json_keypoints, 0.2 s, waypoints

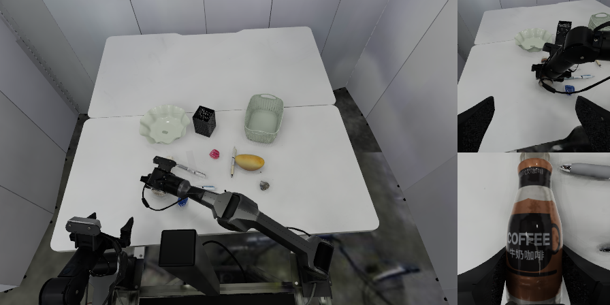R 304 217 26, 35 22 -91, -16 -94 -29, 56. L 99 282 242, 85 -9 -52, -13 -99 -4, 98. Camera -124 -49 963, 52 0 -86, -2 -100 -1
{"right": {"points": [262.3, 190.4, 135.8, 310.0, 252.3, 37.2, 297.5, 180.8, 15.4]}, "left": {"points": [-2.5, 293.3, 304.6, 91.4, 223.7, 239.5, 107.3, 340.7, 244.7]}}

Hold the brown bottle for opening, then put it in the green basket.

{"right": {"points": [259.2, 185.6, 165.0, 305.1, 231.3, 62.5, 299.5, 198.6, 51.3]}}
